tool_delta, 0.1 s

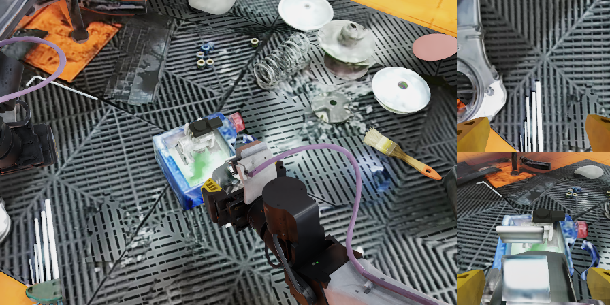R 46 686 395, -44 35 83, 88 -1 47, 76. L -296 662 402, -12 92 38, 96 1 30, 73. Camera 854, 4 84 54, 100 -5 0

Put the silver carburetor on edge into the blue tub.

R543503523502529500461 L500500500500500500501
